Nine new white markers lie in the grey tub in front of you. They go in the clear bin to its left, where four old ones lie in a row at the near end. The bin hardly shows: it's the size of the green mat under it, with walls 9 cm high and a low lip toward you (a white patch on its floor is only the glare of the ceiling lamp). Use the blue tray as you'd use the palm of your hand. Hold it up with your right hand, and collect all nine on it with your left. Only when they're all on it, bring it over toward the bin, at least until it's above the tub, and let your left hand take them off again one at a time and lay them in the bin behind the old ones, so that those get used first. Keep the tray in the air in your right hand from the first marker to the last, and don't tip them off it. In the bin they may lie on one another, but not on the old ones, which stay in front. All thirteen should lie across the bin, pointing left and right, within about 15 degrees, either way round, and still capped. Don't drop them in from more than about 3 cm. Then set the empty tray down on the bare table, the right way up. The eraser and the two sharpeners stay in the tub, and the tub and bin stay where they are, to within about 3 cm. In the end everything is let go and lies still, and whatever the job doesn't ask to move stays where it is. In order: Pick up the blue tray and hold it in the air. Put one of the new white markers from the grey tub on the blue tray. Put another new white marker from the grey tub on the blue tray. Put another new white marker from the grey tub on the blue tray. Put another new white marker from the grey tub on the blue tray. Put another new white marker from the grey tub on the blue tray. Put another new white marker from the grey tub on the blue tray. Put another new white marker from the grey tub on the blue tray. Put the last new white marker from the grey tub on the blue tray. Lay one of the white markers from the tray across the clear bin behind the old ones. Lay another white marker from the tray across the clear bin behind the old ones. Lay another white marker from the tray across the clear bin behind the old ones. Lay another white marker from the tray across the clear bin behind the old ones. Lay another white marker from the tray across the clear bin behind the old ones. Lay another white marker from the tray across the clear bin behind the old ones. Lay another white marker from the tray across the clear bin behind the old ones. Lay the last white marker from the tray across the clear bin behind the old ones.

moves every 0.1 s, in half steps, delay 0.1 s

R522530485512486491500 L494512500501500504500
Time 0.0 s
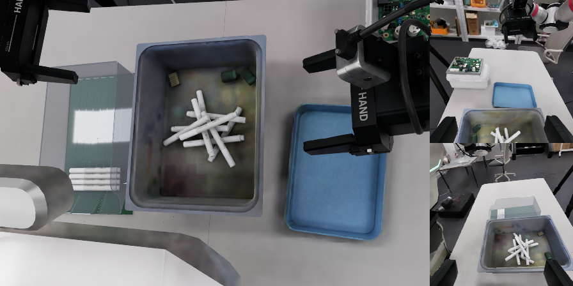C573 R497612277407537499505514599088e560606217 L428605302593535488491491401088e340595254

R545560472523474482500 L490524502501500508500
R555576466531462475493e549418494 L484540502501500515500
R558580462540452470493e542420503 L479548502503500518500
R555578466541452467491 L477556502505498524500e484468498
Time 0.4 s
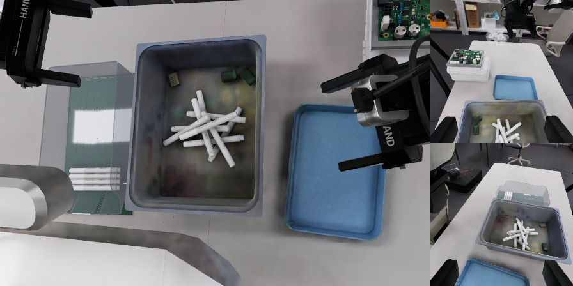C573 R506624272415551488481492598084e566596216 L426610303590542489491492401088e339593254

R551574470543452466494 L475562503505498530500e482462503
R547570471543450468493e516460492 L473564502507500534500
R545568472543450468495e516456485 L477558502507500534500
R546570469543452466493 L479556502506500532500
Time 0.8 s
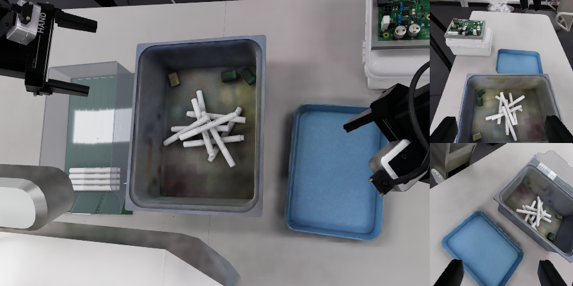C573 R516640266436575482443471577074e570587214 L420624304579561492494494400088e337588254

R544570470543452466495 L479554502508500531500
R548574473543450468493e508462465 L484550502506500526500
R548580473543450468494e504464460 L487544501506500521500
R550600463536458471494 L490538502504500516500
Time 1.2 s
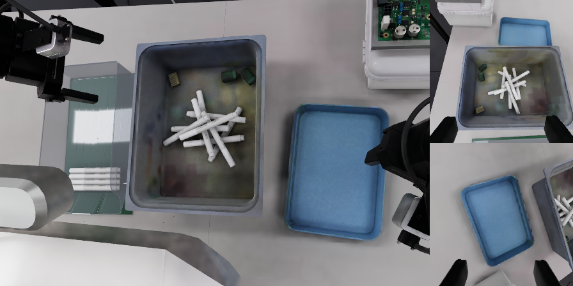C573 R527656261463593492413469538066e571582207 L416635304564577496496498400088e336585256

R548614464532464477500 L492534501502502512500
R533604470515480488500 L494530502502500510500
R517590478 L498526501501500508500
R507548497 L500512500
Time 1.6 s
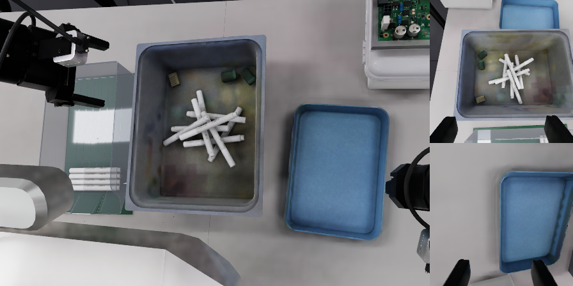C573 R535678254477597503404477513061e568585199 L414642304556582497495499400088e337586257

R502512499
R501500504
hold
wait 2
R492526507500500500487 L512528480501500504489
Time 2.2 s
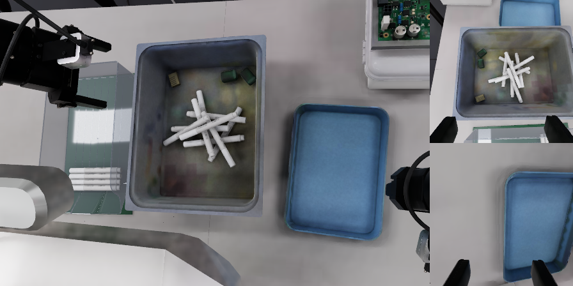C573 R536682254477597502404477513061e567590199 L414643304556583497495500400088e338587257

R481554512500500500487 L525558458500500506489
R471582509501500502475 L538586432498500511468
R469596510500500500481 L543600423498500518473
R472586506498500501490 L543594423499504515468
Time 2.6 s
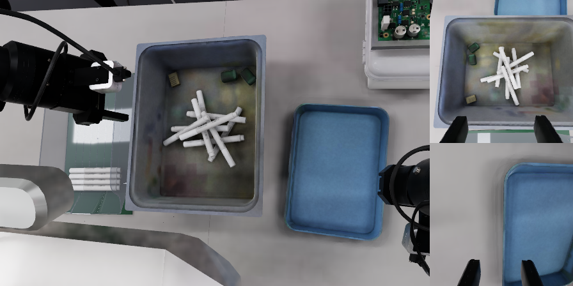C573 R532695256477597503404477514036e562599201 L419656296549587499497501400060e340593256

R476572505 L538582432499502513480
R486556503 L529564446499500509484
R487540501 L522546457500502504493
R494520502 L510524477
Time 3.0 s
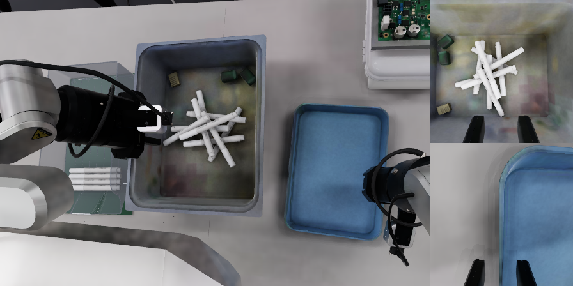C573 R528709257476597503404476514031e556610204 L426672284541591499496501400031e345603254

R496506500 L505508490
hold
hold
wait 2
R499500498500500500470
